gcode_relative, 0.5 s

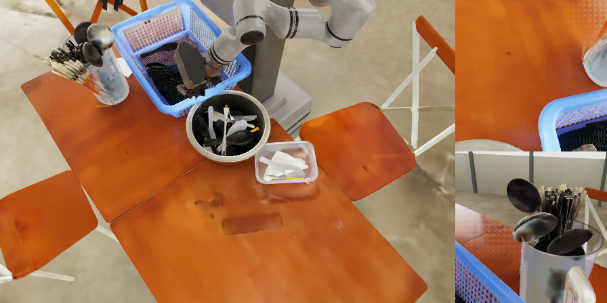R 324 -243 214, 66 56 -50, 65 -76 1, 31. L 345 212 214, 23 -43 -87, -38 -87 33, 9. Camera 629 697 916, -30 -33 -89, -75 66 0

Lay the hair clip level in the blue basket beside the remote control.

T1 G91 G1 X0.0 Y0.0 Z0.0 A0.0 B0.0 C0.0 S32.0
T2 G91 G1 X-27.4 Y-51.8 Z-0.5 A0.1 B0.0 C-8.6 S0.0
